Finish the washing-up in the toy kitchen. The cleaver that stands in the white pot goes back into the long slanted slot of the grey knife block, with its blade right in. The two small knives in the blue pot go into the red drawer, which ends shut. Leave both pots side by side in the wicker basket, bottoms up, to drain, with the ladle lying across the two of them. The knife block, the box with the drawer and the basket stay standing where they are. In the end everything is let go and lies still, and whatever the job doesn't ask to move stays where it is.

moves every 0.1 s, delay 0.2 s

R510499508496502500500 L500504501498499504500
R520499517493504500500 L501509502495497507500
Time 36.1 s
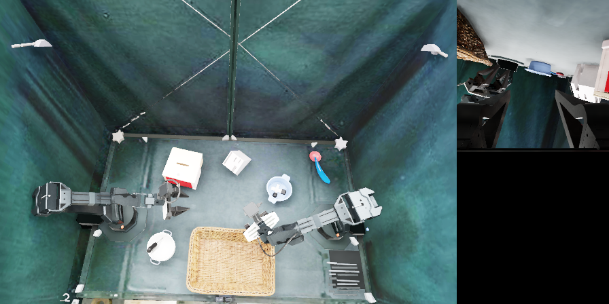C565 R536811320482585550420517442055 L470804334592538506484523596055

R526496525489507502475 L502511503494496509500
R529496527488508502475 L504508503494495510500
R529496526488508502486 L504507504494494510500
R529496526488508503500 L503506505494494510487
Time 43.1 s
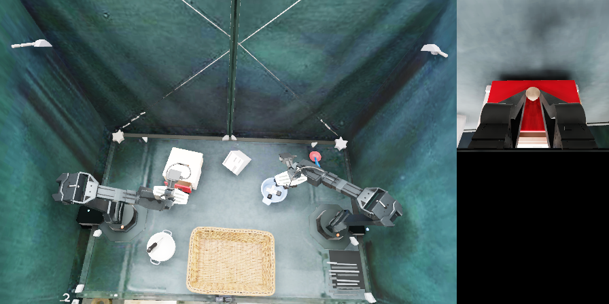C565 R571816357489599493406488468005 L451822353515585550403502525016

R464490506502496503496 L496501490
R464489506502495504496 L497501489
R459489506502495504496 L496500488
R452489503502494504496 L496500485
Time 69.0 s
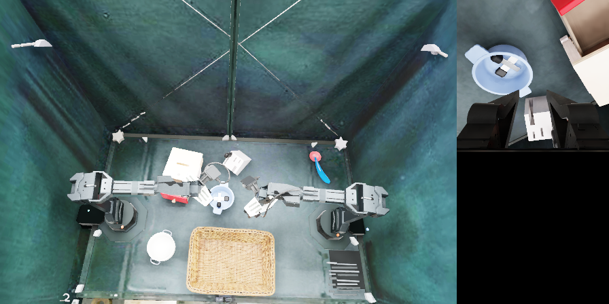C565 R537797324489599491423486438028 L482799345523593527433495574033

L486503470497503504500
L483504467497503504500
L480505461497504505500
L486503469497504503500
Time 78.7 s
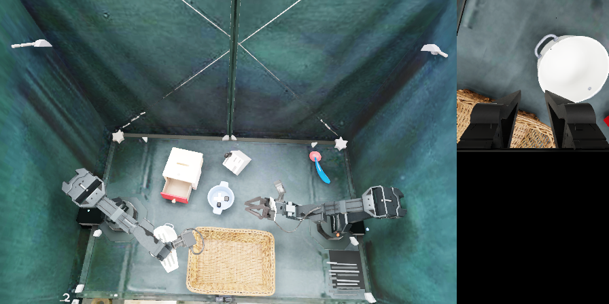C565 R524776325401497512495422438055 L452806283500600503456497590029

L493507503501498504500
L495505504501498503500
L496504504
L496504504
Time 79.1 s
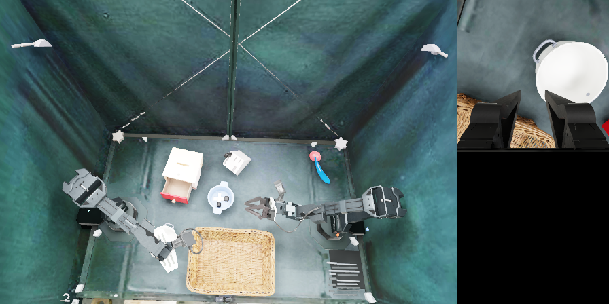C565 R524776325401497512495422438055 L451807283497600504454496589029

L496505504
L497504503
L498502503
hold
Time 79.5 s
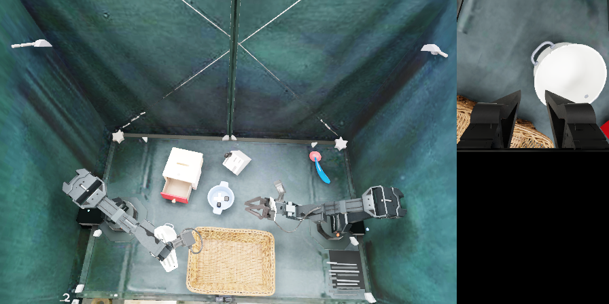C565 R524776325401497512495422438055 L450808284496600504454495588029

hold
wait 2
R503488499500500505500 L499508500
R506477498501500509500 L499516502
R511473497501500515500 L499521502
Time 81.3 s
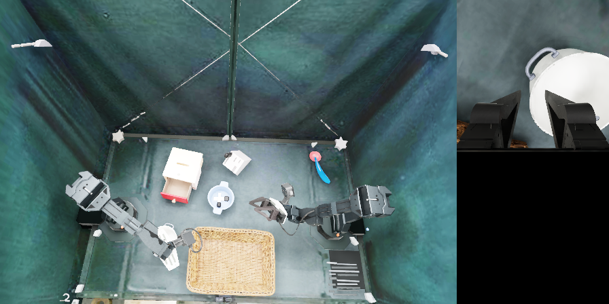C565 R530768323408463511522427435055 L448821286495600504452494588016

R501503499
hold
hold
hold
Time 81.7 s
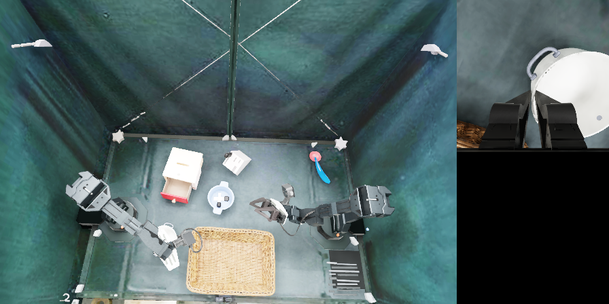C565 R531769323407464511521427435055 L449821286495600504452494588004

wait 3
L501486500500501499497
L503471501
L512460501499502494497
L522454501498504490497
L524456501498505488497
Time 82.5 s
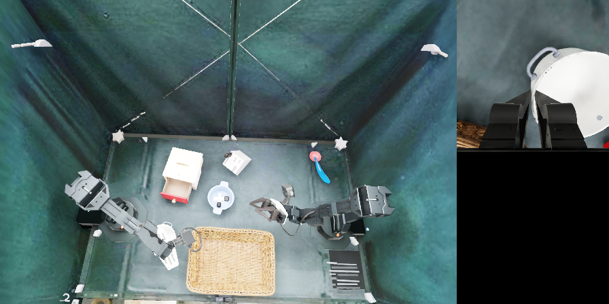C565 R531769323407464511521427435055 L448817287494600506452492588004

L527458503498505487497
L531458503498506485497
L534458504498506484497
L524469502498504489497
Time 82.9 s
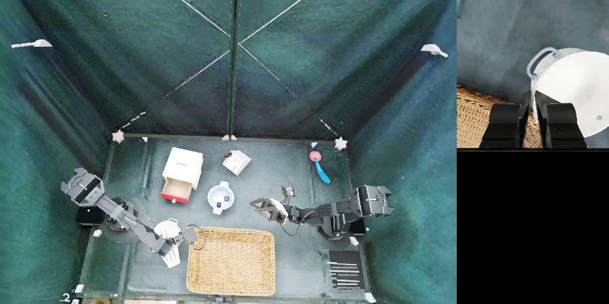C565 R531769323407464511521427435055 L455805288505600505457498590004

L526471503498505487497
L532469504498507484497
L533469504498506483497
L537469505498506481497
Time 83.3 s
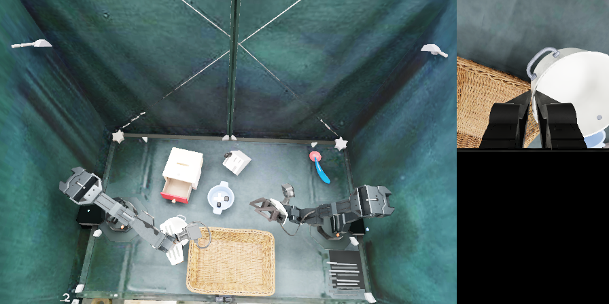C565 R531769323407464511521427435055 L465797290520598503464504593004

L540470505498508480497
L534473504498507483497
L535473505498506483497
L538470505498508480497
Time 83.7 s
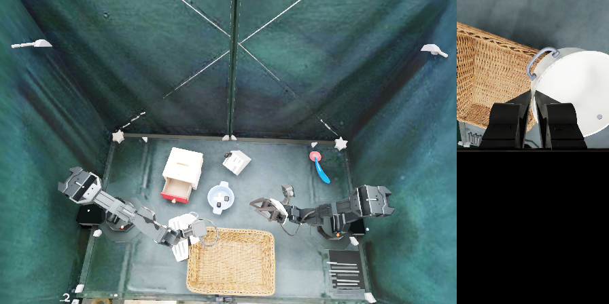C565 R531769323407464511521427435055 L477791292536593500473511596004

L533472505498506482497
L535472504498507482497
L539471504498508481497
L533473503497507483497
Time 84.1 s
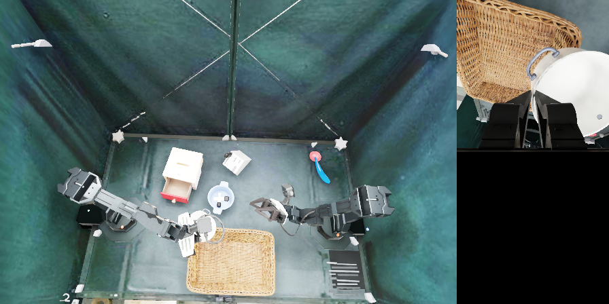C565 R531769323407464511521427435055 L488787293551586495483516597004

L534474504497507483497
L538473503497508481497
L533476502498506484497
L529476503498505485497
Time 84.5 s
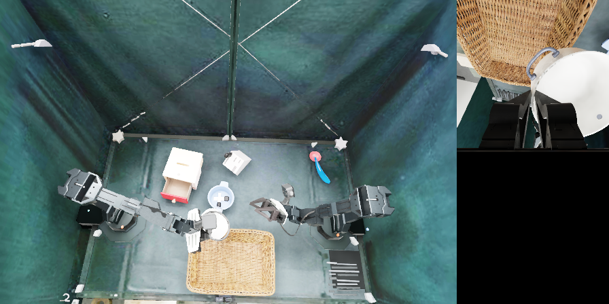C565 R531769323407464511521427435055 L499782295564576487496519598004

L527476502498505485497
L527475503498504485497
L523478503499503487497
L518478501499503490497
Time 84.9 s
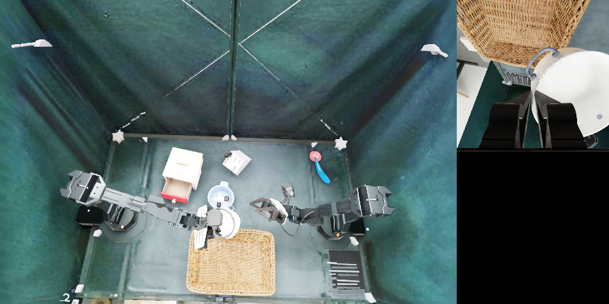C565 R531769323407464511521427435055 L508779296573567483505521598004

L515479502499502491497
L514479502499502491497
L514480501499502491497
L513481501499502492497
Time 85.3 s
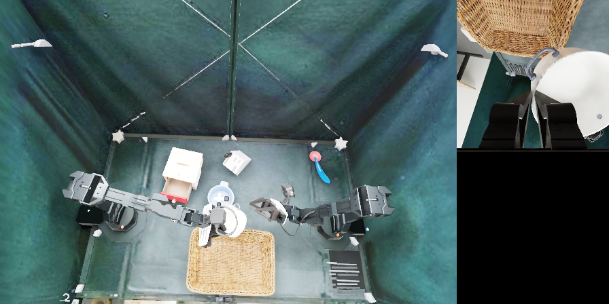C565 R531769323407464511521427435055 L511777297576562481508520598004

L512480501498501492497
L512479502499501492497
L511480501499501492497
L509480501499501493497
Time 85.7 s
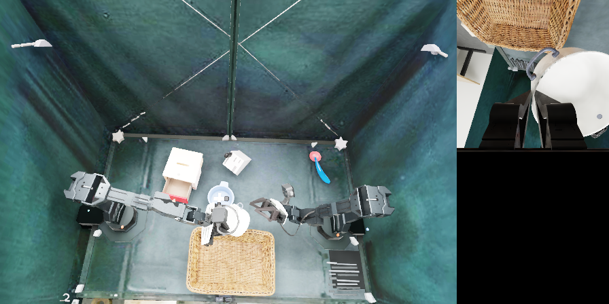C565 R531769323407464511521427435055 L514776297578559479511520597004

L507481500499500495497
L505482500499500495497
L505482500500500495497
L505484500500500496497
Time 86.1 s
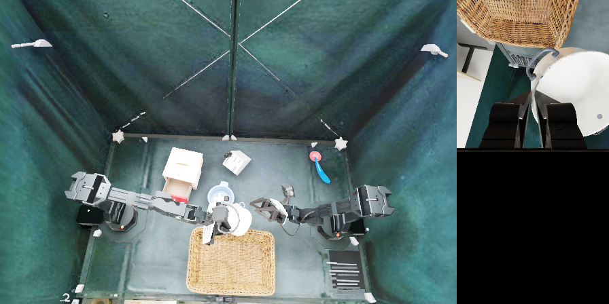C565 R531769323407464511521427435055 L515775298579557478512520597004

L505483499500500496497
L503486499500500496497
L501491499
L501494499
L500495499
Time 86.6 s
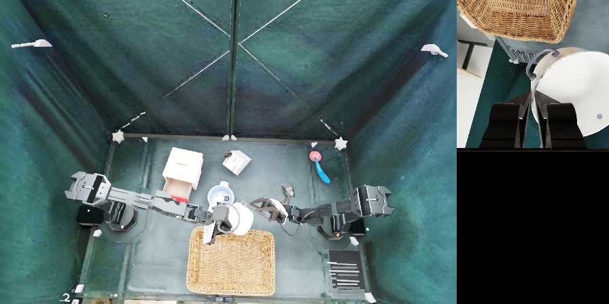C565 R531769323407464511521427435055 L517772298581554478513520597004

L500496499
L499497499
L499498499
hold
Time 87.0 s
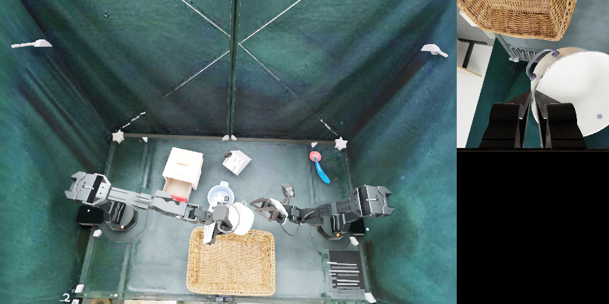C565 R531769323407464511521427435055 L517772298581554478513520597004

hold
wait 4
R492498502499499502500
R486496504499499503500
R483492505498499504500
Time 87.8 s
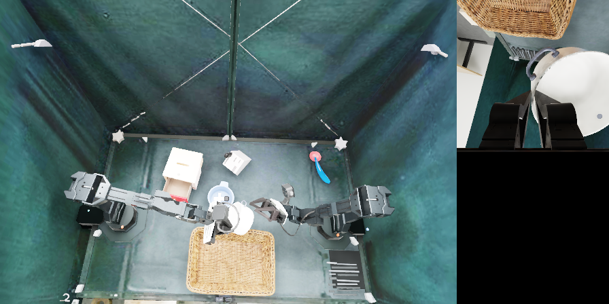C565 R531769323407464510522427436055 L517771298582553478513520597004

R485490507499500504500
R487490506499500503500
R489491506
R491493506
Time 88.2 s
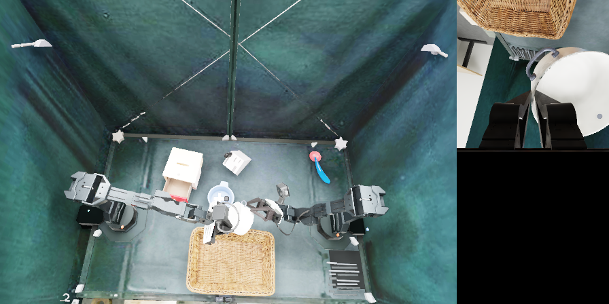C565 R525768323408462508525426437055 L517771298582553478513520597004

R492493506
R492493506
R492492506
R492493505
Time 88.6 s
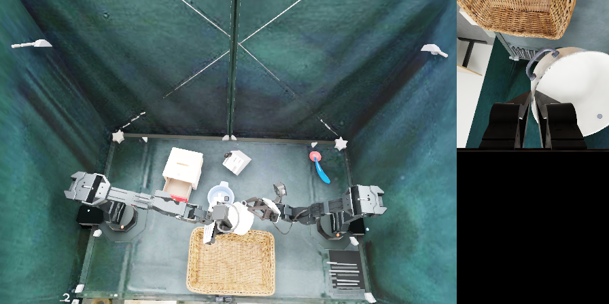C565 R523767323408462508525426438055 L517771298582553478513520597004

R494493505
R496494505
R498494505
R499494505
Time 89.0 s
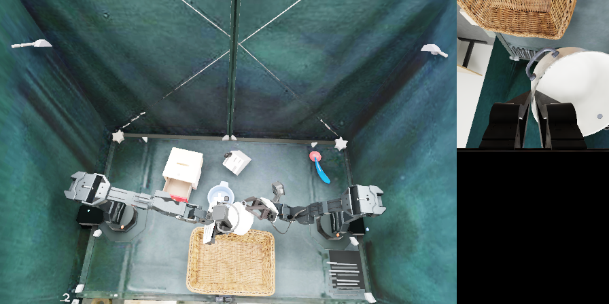C565 R521766323408462508525426438055 L517771298582553478513520597004

R498495504
R498494504
R499496503500501502460
R500497503500501501460
R500498501500500501460
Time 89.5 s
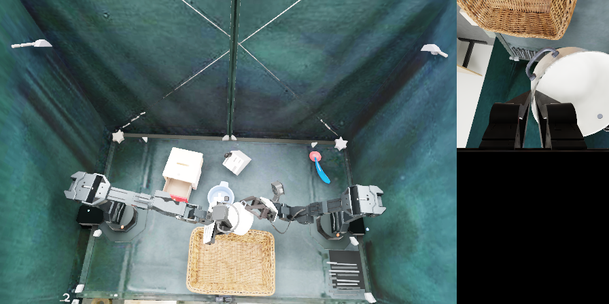C565 R521766324408461509525426438049 L517771297582553478513520597004

R500498501500500501460
R500498501500500501460
hold
R500498501
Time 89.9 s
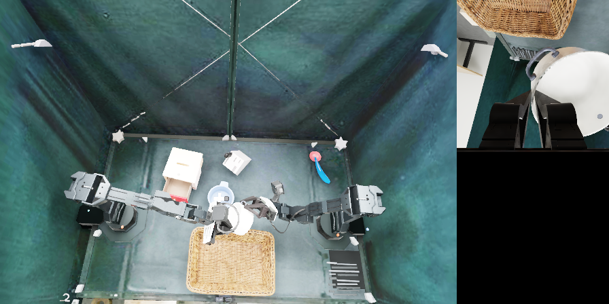C565 R521766324408461509526426438042 L517771297582553478514519597004

R500498501
R500498500
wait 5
L500500500499500500525
L500501500499500501525
L500501501500500501518
hold
R501502498 L501498501
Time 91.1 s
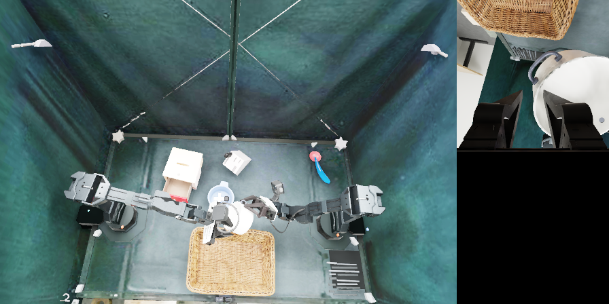C565 R521765325409460509526426438042 L516771297581554478513521597027

R501502498 L501499501
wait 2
L501499501
R501502499 L491492504
L480485506
R509509495499499497490 L473485510501502500500
R517516491497498494490 L471491512503505501500
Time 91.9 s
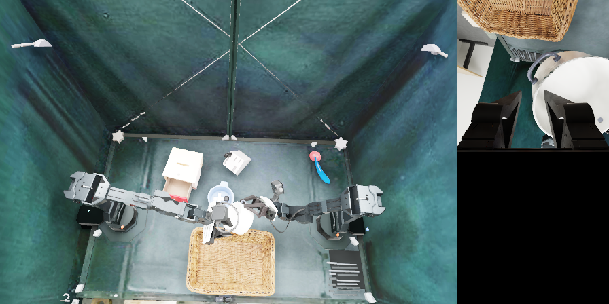C565 R521765325409460509526426438042 L514769298581554478513520597028

R513518487494496489490 L479504512503508503500
R506517485491494484490 L488510511503509503500
R502518485489493481490 L492516511503511504500
R501518484488493481490 L492518511503512504500
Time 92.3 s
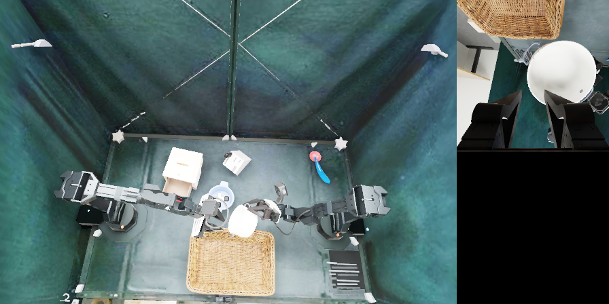C565 R525770322404472508519420443042 L507767302579556474523514596028

R501519484488494481490 L492522513504514505500
R501519484489494480490 L492526513505515506500
R500518484489495480490 L492528515505516507500
R499516485489496481490 L492528515505517507500
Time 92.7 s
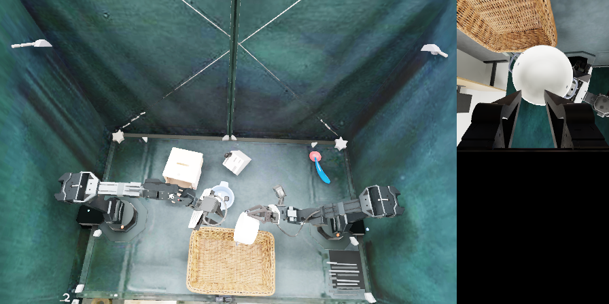C565 R525777317400496503502410456042 L505772307571561465540505592028

R498512484488496482490 L492526516506518507512
R498512483489496481490 L493523515506518506512
R498511484490497481490 L493521515506518506507
R498512484490497481490 L494521515506519505500
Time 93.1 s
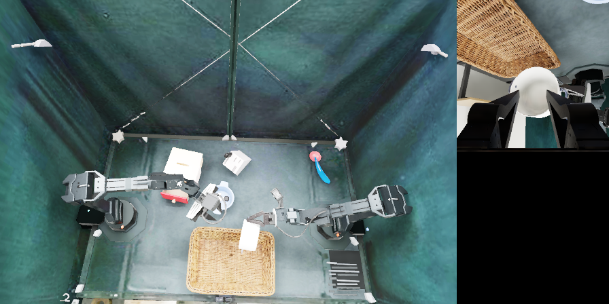C565 R526784312402521498481407468042 L502782312557570457560500580039

R497511484490498481490 L493520515507519505500
R497510485491498480490 L493521516507519505500
R498509484491498480490 L493521515507519505500
R498511485491499479490 L493521516507519505500
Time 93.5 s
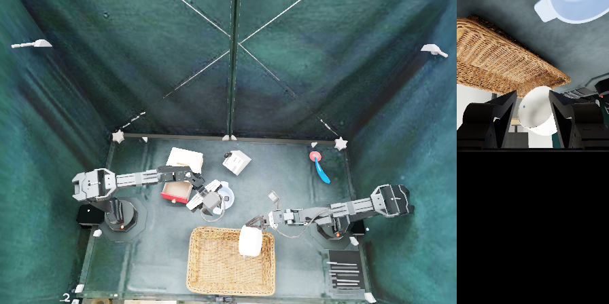C565 R527790308410544492459411478042 L499790318542578453577497563039

R498511484492499479490 L492521517507518505500
R498512484492499479490 L492521517507518505500
R498511484493500479490 L492520516508518505500
R498511485494500478490 L492520516508519505500
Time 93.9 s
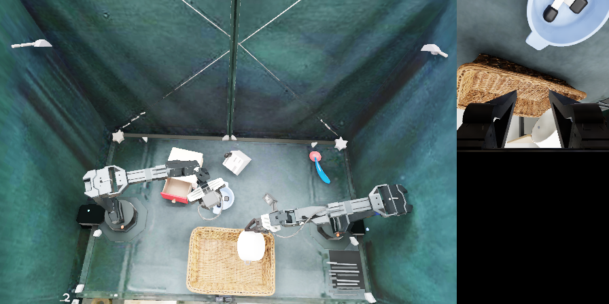C565 R528795304425564487437423487042 L496798324527584454590495543039

R497509485495500478490 L493520516508519505500
R498510486495500478490 L492521517508519505500
R498509486495501479490 L493520517508518505500
R499509486495501478490 L492520518508518505500
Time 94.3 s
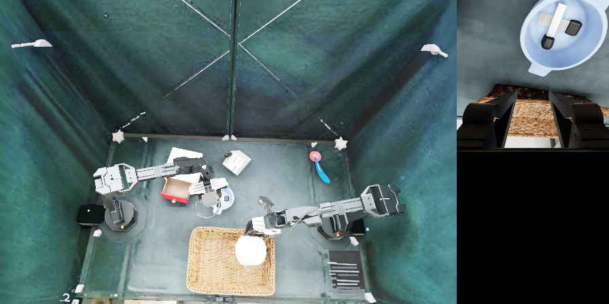C565 R528799300445581483418443492042 L493806330511591459598497519039

R499509485496501478490 L493517515506516504500
R500509485496500478490 L494514512505513504500
R500508485497500478490 L496508506503507503500
R499508486497501478490 L498502502501503501500
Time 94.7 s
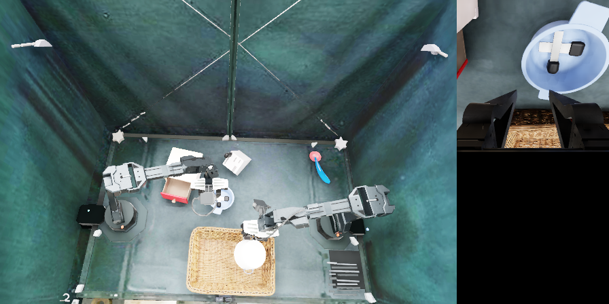C565 R529804297468593480406467495042 L490813337499594467600501498039

R499511486498501478490 L499500498
R499514486498501479490 L500499497
R499522488499500485490 L499499497
R499526491499500492490 L500499497
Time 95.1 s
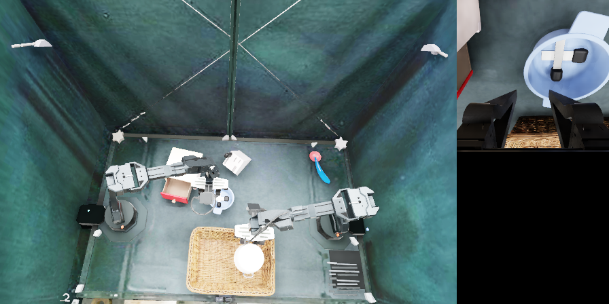C565 R530808293495597478400494498042 L490814338497595468600502496039

R498524493499500496490 L499499497
R499515495 L500499497
R501514496 L500499497
R502514496
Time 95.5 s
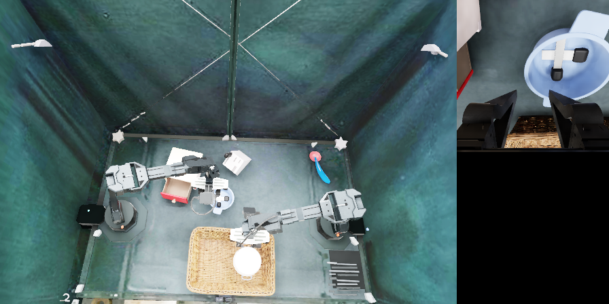C565 R530816292501598478400501498042 L490813337497595468600502495039

R502514496
R502512496
R501509496
R502509496
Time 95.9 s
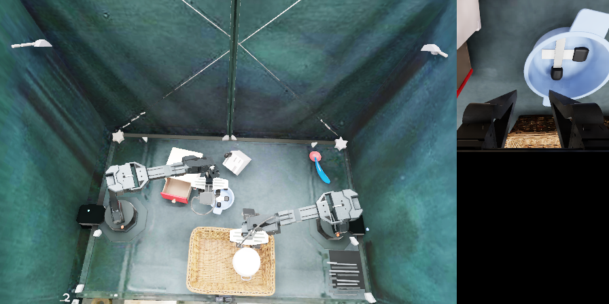C565 R529821292501597478400501498042 L490813337497595468600502496039

R502508496
R502509497
R503509496
R502505496
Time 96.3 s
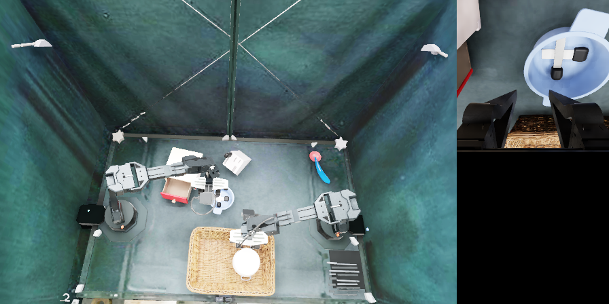C565 R529823292501597478400501498042 L490813337497595468600502496039

R502503496
R502502496
R502502496
R502502496
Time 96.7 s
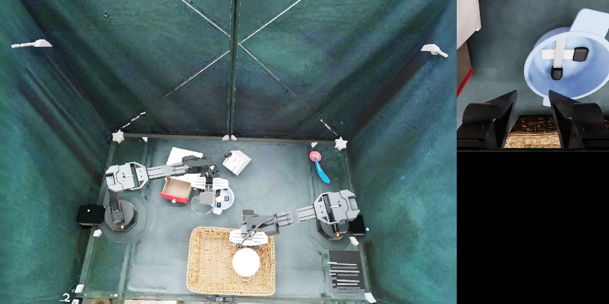C565 R529824292501597477400501498042 L490813337497595468600502496039

R503502496
R503502497
R502502497
R502501498
R502502497
R501501498
R502501497
R502501498
R501501498
R501501498
R501501498
R501501498
R501501498
R501501498
R501501498
R501500498
R501501498
R500500498500499500514 L515497500
R500500498500500500512 L529495498500499501500
R501500498500500500509 L529496499
R498498503 L521514498
R498498505 L515530498
R497497505 L511527500
